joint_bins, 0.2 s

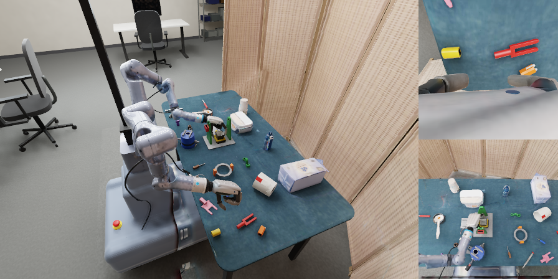R joints 10 -49 -5 -112 -61 77 -50, 287 -528 136, 5 -24 -97, 100 3 5, 49, tips -10 103 118, -24 143 135, -28 82 82, -48 88 81, -64 89 70. L joints -51 -113 -20 -78 40 65 39, 445 27 46, 5 -50 -87, 98 -15 14, 66, tips -16 94 121, -3 149 137, 8 89 66, 27 85 67, 45 85 61. Camera 66 -923 873, 24 73 -65, 95 -32 -1

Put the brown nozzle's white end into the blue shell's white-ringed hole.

123 117 123 128 117 138 116 115 128 128 128 128 128 128 128 128 128 128 128 128 128 128 128 127 135 132 122 126 130 124 184 128 128 128 128 128 128 128 128 128 128 128 128 128 128 128
